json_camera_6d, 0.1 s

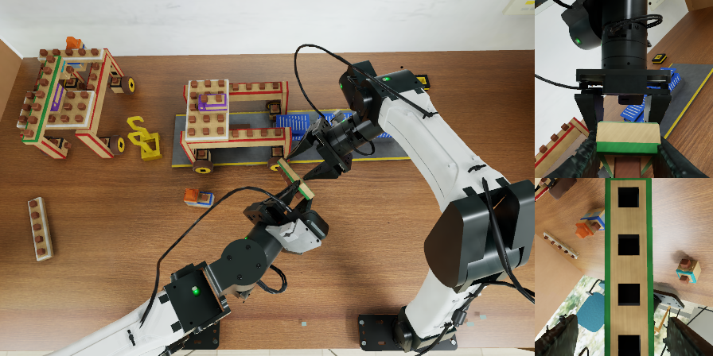R 68 -27 655, -71 45 54, 65 72 25, 53. L 58 27 550, 59 -70 42, 65 71 27, 31. Camera 785, -1 -36 -93
{"right": {"position": [0.068, -0.027, 0.655], "rotation": [0.280, -0.524, 0.804, 0.646, 0.723, 0.247], "gripper": 0.053}, "left": {"position": [0.058, 0.027, 0.550], "rotation": [0.480, -0.116, -0.869, 0.652, 0.710, 0.266], "gripper": 0.031}}

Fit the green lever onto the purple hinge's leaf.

{"right": {"position": [0.094, -0.042, 0.642], "rotation": [0.272, -0.541, 0.795, 0.646, 0.716, 0.266], "gripper": 0.053}, "left": {"position": [0.058, 0.027, 0.550], "rotation": [0.480, -0.117, -0.869, 0.652, 0.710, 0.265], "gripper": 0.000}}
